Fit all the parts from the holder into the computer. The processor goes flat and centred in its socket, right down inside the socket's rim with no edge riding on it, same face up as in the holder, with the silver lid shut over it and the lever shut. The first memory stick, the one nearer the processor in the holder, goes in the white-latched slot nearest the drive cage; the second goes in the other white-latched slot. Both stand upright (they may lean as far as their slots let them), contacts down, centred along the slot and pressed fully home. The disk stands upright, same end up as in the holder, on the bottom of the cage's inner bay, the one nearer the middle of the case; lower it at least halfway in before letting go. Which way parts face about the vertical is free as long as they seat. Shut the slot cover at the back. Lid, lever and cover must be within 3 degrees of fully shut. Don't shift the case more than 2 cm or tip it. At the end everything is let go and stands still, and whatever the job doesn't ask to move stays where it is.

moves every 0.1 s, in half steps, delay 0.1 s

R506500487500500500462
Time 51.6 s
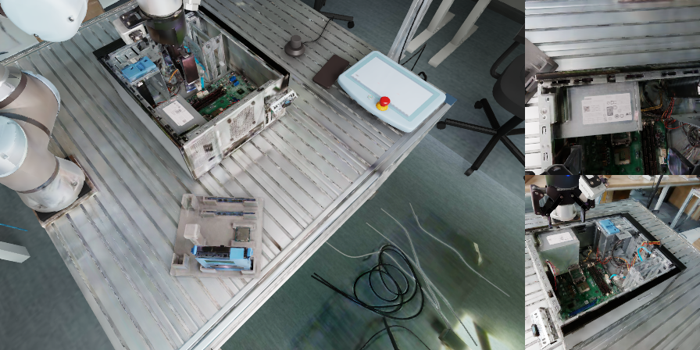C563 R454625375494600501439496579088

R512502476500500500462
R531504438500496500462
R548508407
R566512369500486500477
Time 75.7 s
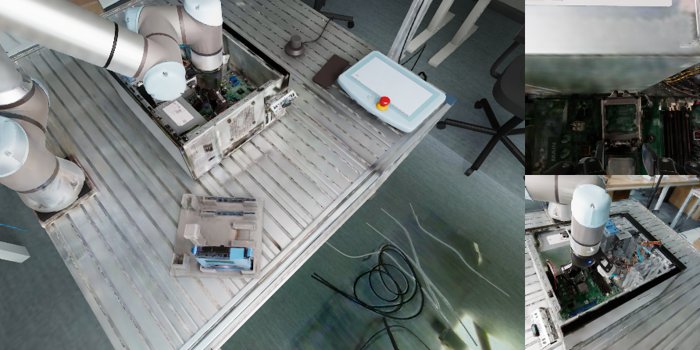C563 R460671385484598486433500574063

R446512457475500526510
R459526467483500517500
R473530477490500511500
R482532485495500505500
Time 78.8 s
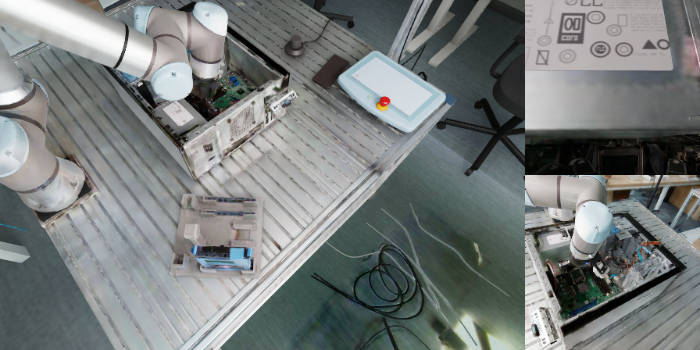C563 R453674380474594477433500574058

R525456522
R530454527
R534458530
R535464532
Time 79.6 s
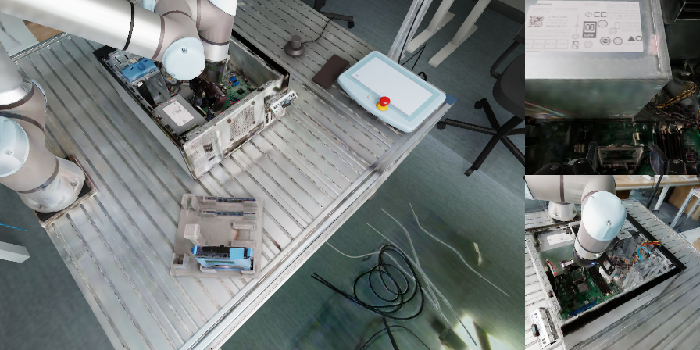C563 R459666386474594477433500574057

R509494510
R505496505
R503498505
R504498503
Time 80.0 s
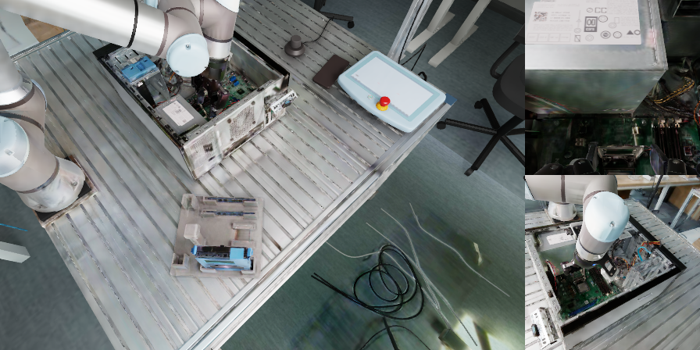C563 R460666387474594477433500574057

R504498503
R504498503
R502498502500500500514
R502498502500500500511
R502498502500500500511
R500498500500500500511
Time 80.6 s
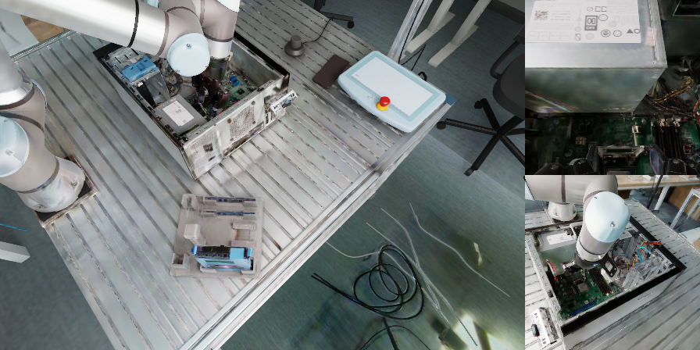C563 R461665387474594477433500574065

R498500500
hold
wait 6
R493500493503500496500
R484498485505500495500
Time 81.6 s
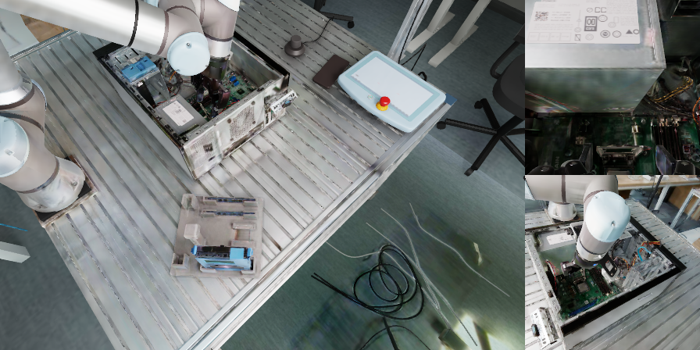C563 R460665387474594477433500574068

R472496473510500489500
R464494462512500486500
R463494464512500486500
R469496468510500487500
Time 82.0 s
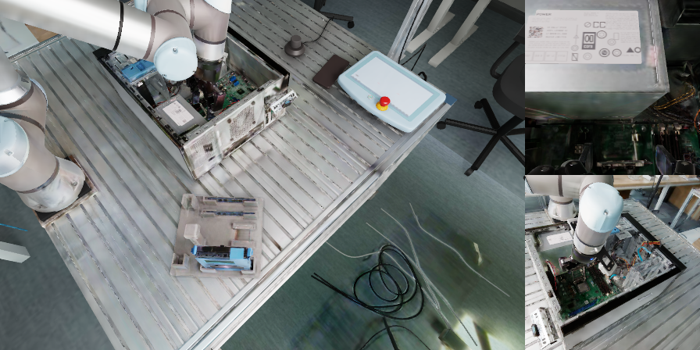C563 R457665384478596481433500574068

R479496478508500491500
R488498486505500495500
R495498493
R499500496
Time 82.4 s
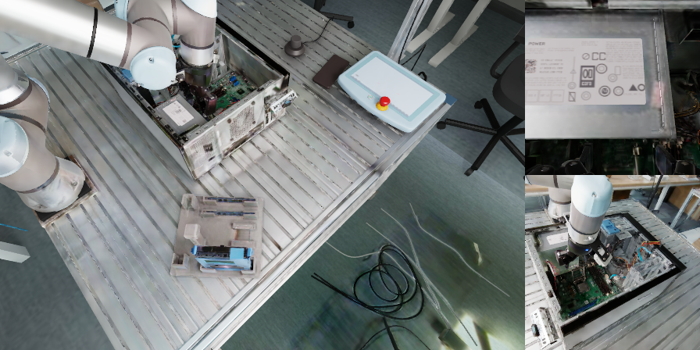C563 R454664381481597484433500574068

hold
hold
R504498503500500500472
R507498505500500500472
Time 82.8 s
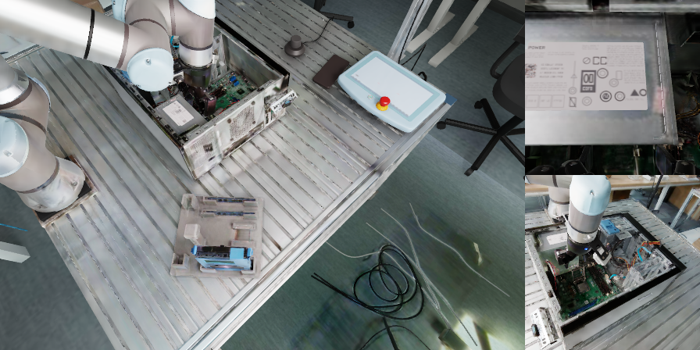C563 R454664381482597484433500574068

R511496510500500500472
R512496512
R522498524503500496487
R533498532505500495500
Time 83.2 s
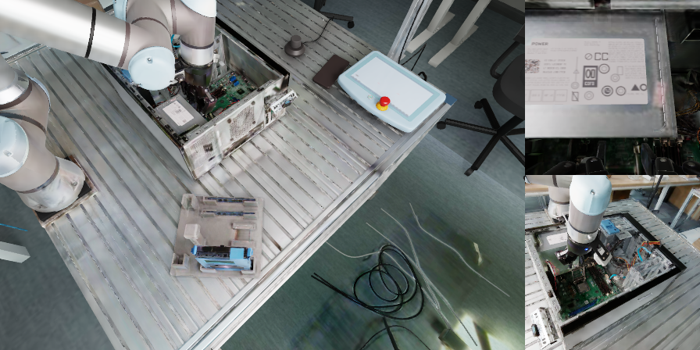C563 R456664382482597484433500574040

R545500544508500491500
R554502552510500487500
R560508557515500484500
R563512559517500481500
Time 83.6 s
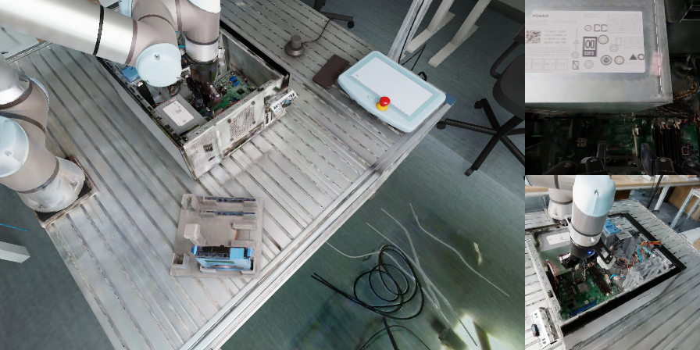C563 R462664388487598488433500574040

R563520559520500477500
R563526557522500475500
R555536550518500479500
R544546542515500484500
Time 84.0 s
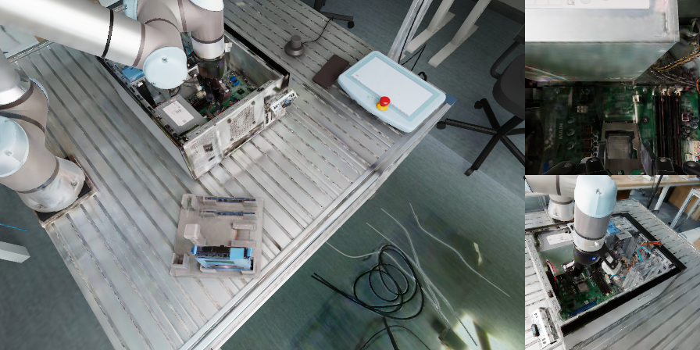C563 R469667394497600497433500574040

R533550532510500491500
R522552524505500495500
R513546516
R507540509
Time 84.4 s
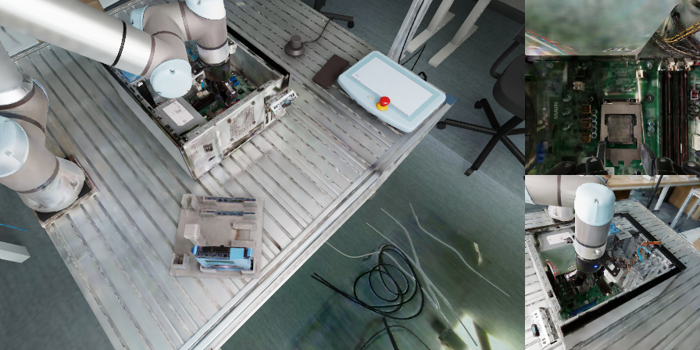C563 R472671397500600500433500574040

R503530507
R501520504
R500512502
R500508502
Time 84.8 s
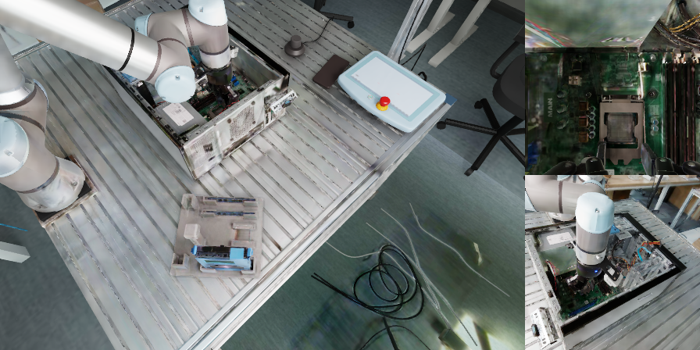C563 R473675398500600500433500574040

R498506502
R498504502
hold
hold
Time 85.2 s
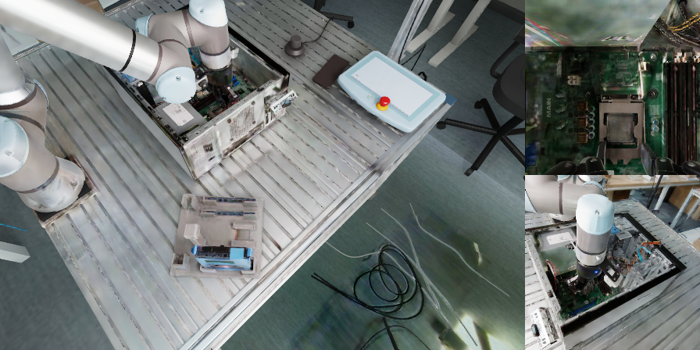C563 R473675398500600500433500574040

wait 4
R500500498
R502502498
hold
R502504500
R502506500
R502506500
R502506500
R500506500
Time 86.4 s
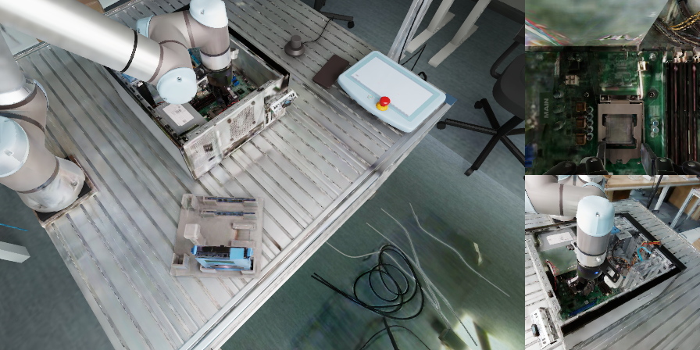C563 R473676398500600500433500574040

R500506500
R500506500
R500500500
hold
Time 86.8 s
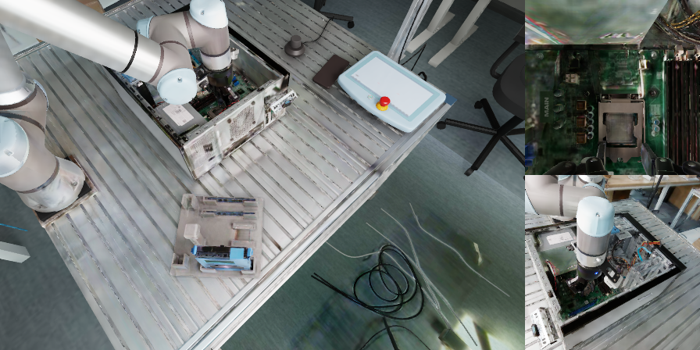C563 R473676398500600500433500574040

R500498500
R498496500
hold
R500482500
R500466500
R502420500
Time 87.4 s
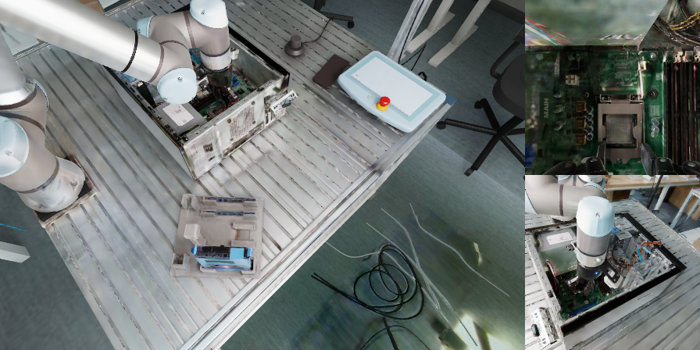C563 R472675398500600500433500574040

R502380500
R502336500
R502306500
R503290482500504498500
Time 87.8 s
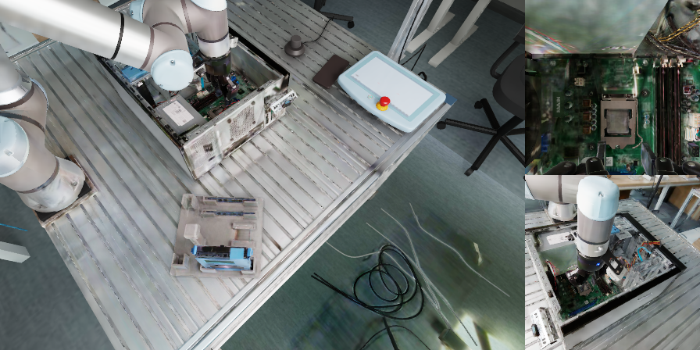C563 R473658398500600500433500574040

R504282464500510498500
R506310416500522498484
R509340372500532498484
R514390332500542500484
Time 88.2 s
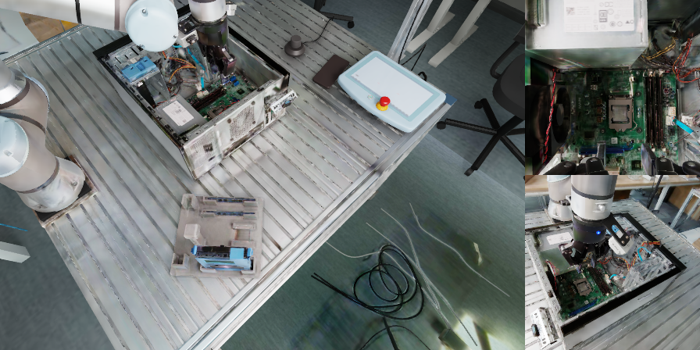C563 R474637392500600500437500578040

R516430304500550500490
R517462288500554500500
R516480280500556500500
R515492275500558500500
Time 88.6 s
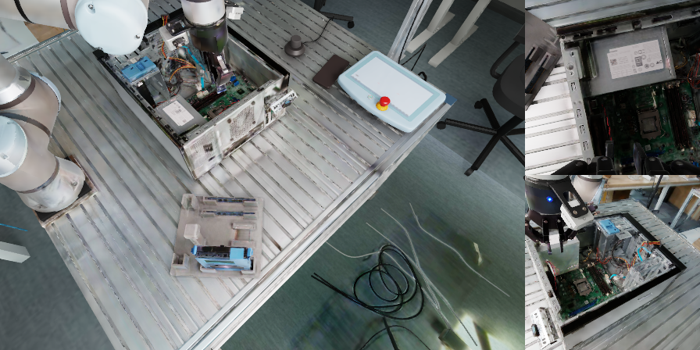C563 R476629368500600499454500589024

R515496273500558498500
R516498271500558498500
R516500271500558498500
R516526280500556498500
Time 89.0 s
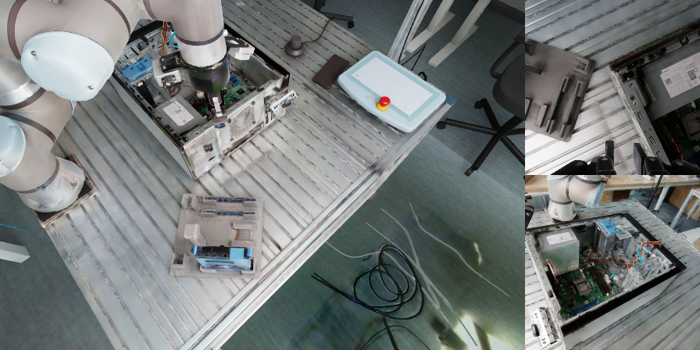C563 R478628341500600499477500597024

R515552288500554500500
R512604328502544500500
R510648366502536500500
R506672414502524500500
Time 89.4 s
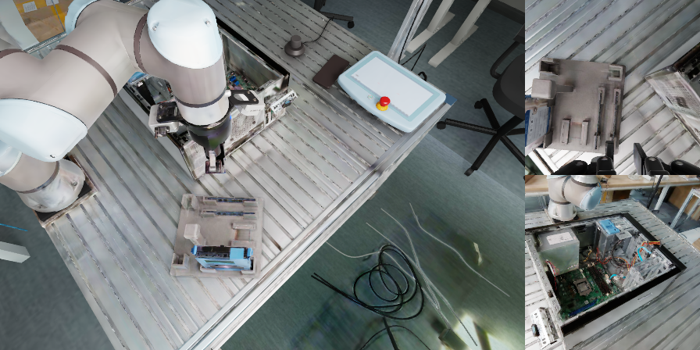C563 R480639316500600500499500600024

R502682450500514500500
R500666474500508500500
R498648488
R499614494
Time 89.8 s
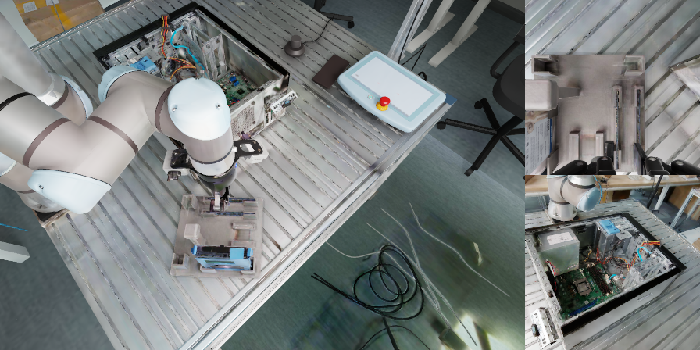C563 R481659311500600500504500600024

R498586498
R498554498
R498532500
R500518500
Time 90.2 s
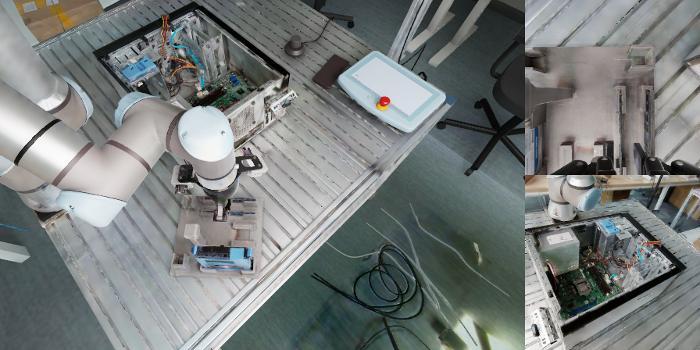C563 R480667311500600500504500600024

R500508500
R500504498
hold
hold
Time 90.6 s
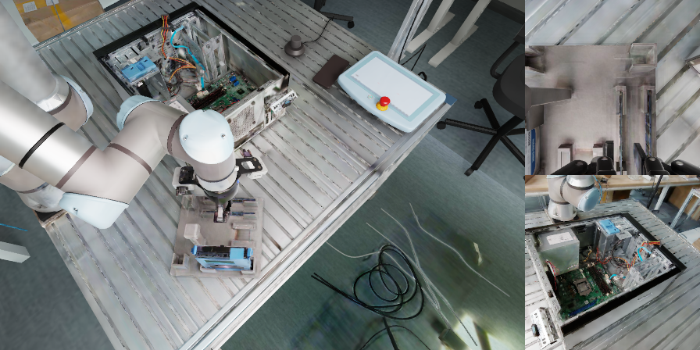C563 R480668311500600500504500600024

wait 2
R500516500
R502530500
R502542500
R502550500
R502550500
R502546500
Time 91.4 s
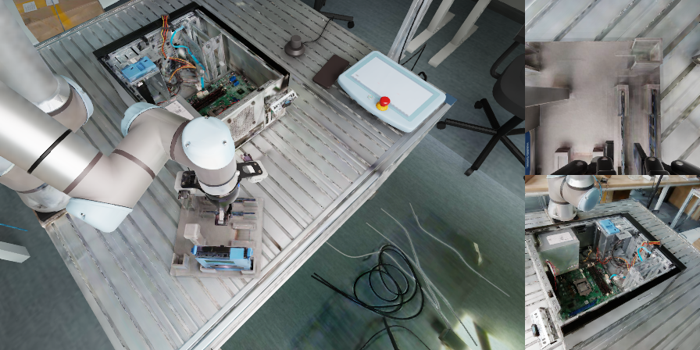C563 R481674311500600500504500600024

R500534502
R500522502
R500512502
R500506502
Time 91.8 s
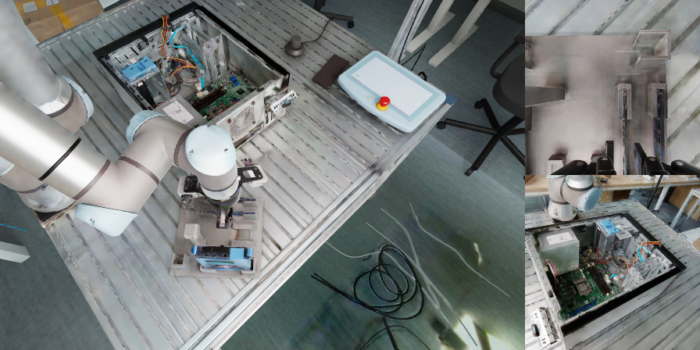C563 R481677311500600500504500600024

hold
hold
hold
R500498500500498500476
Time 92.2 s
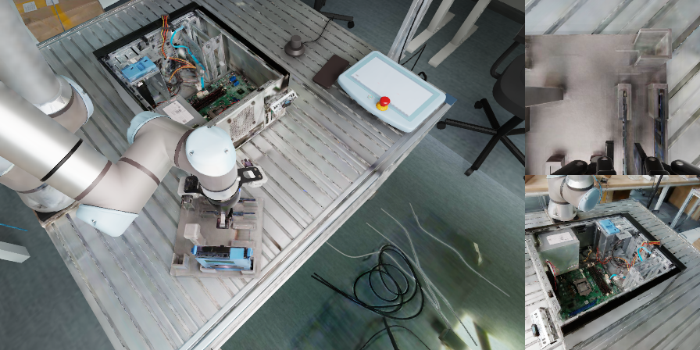C563 R481677311500600500504500600024

R500498500500498500476
R500498500500498500476
hold
R500498500500500500491
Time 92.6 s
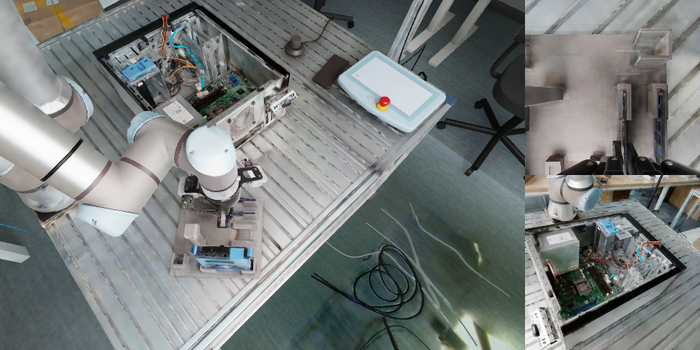C563 R481677311500600500503500600003

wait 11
R500484500
R500468500
R500422500
R500380500
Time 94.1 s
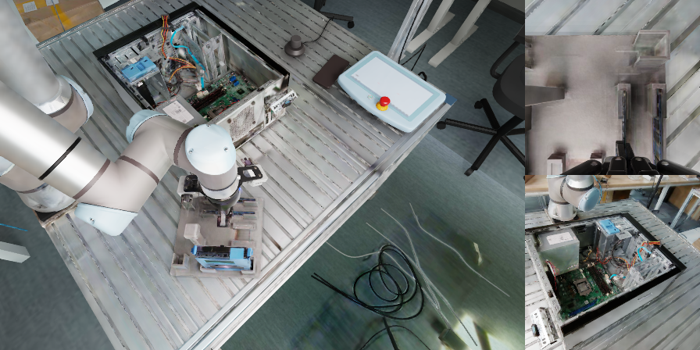C563 R481675311500600500504500600003

R500336500
R498304500
R494286509500506500497
R491276519500512500497
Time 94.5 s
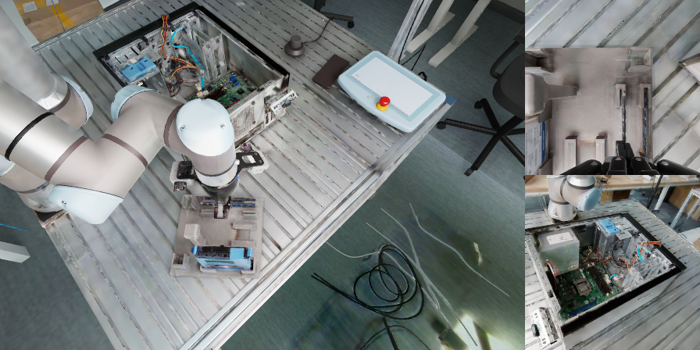C563 R481655311500600500504500600003

R480296560500540500497
R469316598500568500497
R457366639500596500497
R450410668500616500497
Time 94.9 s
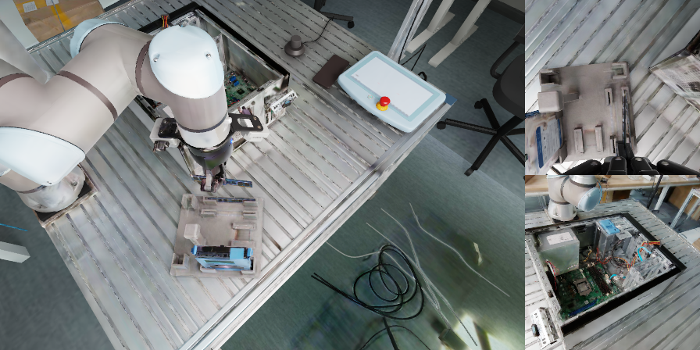C563 R479631319500600500522500597003

R443448685500630500497
R441474695500636500497
R438488701500640500497
R437498707500644500497
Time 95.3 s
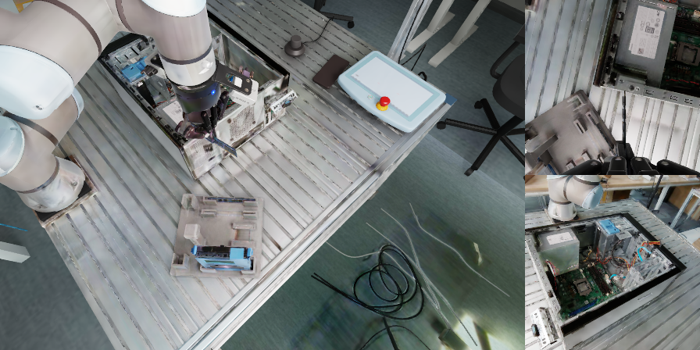C563 R473624342500600500572500570003

R434500712500650500497
R433502718500654500497
R432502724500658500497
R429502732502664500497
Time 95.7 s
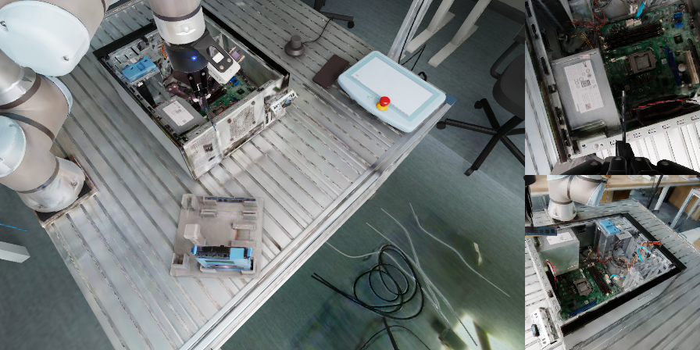C563 R468624361501600500595500532003

R428508739502668500497
R427512745502674500497
R427548743500672500497
R428584739500668500497
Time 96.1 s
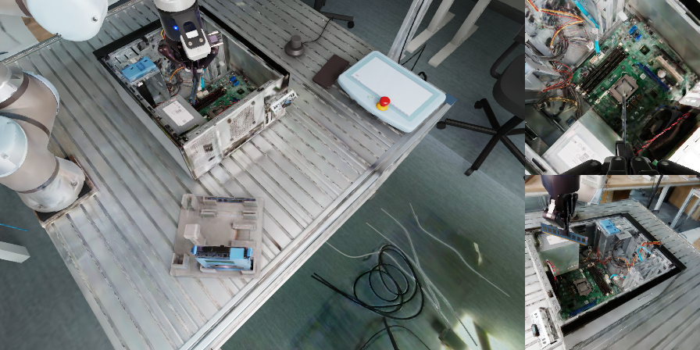C563 R462625381500600500598499482003

R438638705500644502497
R446686669500618502497
R455718626500590502497
R466732586500560502497
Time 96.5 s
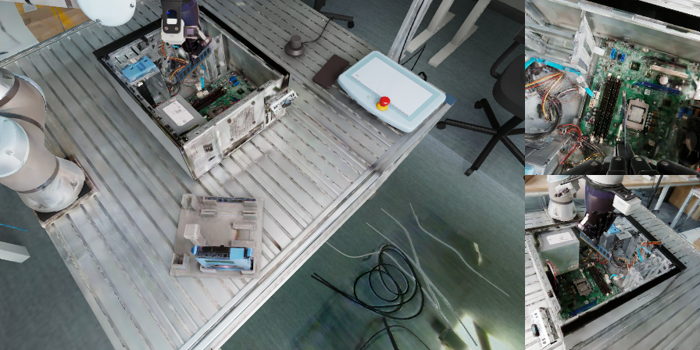C563 R457638402500600500578500437003

R476704547500534502497
R484672522500518500497
R488628508500508500497
R491596503
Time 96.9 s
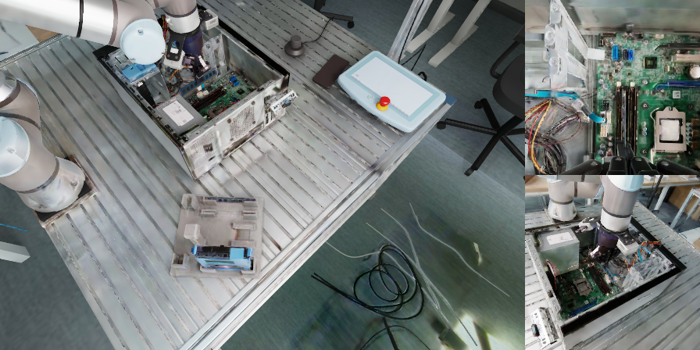C563 R455663408500600500568500426003

R494562501
R496538499
R496522499
R496512497
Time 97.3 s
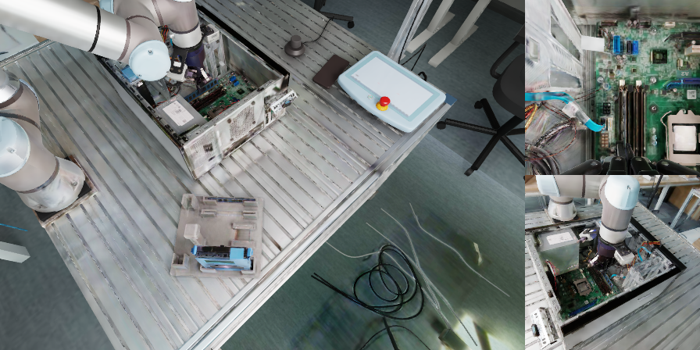C563 R454669408500600500567500426003

R496508497
R496504497
hold
hold
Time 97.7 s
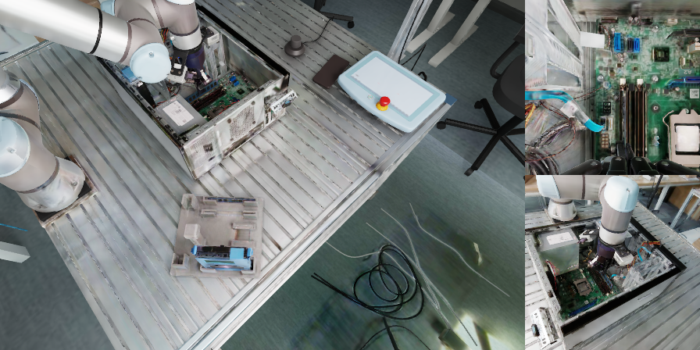C563 R454670408500600500567500426003

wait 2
R500502500
R500506498
R500506498
R502506498
R502504500
hold
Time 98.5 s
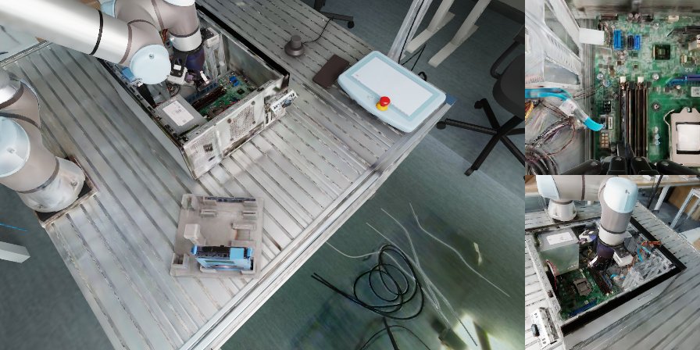C563 R454670407500600500567500426003

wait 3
R500502500
R500504500
R500506500
R500506500
R500506500
R500506500
